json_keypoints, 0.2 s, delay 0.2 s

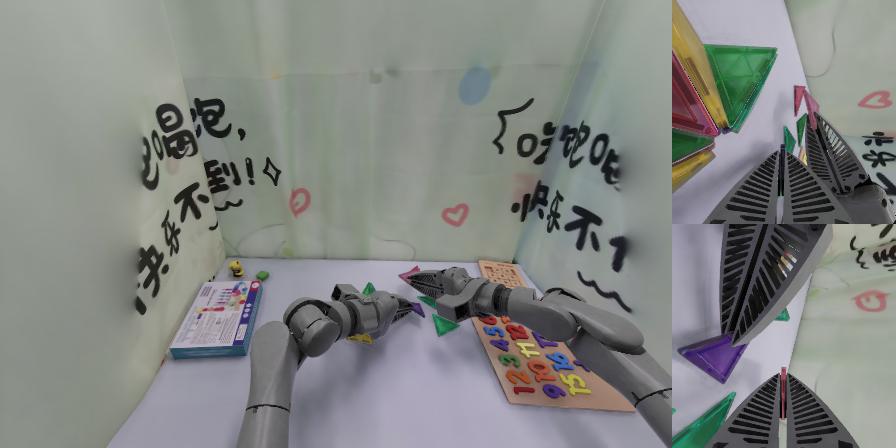R 468 -188 67, 74 54 -41, 33 24 91, 5. L 388 -161 44, 55 -70 -46, 28 -36 89, 4. Base. Camera -120 24 584, 87 0 -50, 0 -100 0
{"right": {"points": [379.0, -252.9, 115.9, 463.5, -191.3, 55.7, 471.6, -185.3, 78.1]}, "left": {"points": [321.5, -77.1, 98.9, 391.2, -164.8, 54.3, 384.5, -156.3, 33.3]}, "base": [0.0, 0.0, 0.000]}

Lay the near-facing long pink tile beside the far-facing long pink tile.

{"right": {"points": [378.7, -252.2, 115.6, 463.9, -189.9, 57.5, 470.5, -185.1, 75.8]}, "left": {"points": [322.5, -79.3, 91.7, 391.5, -166.3, 45.1, 385.7, -159.1, 27.4]}, "base": [-0.2, -0.1, 0.000]}
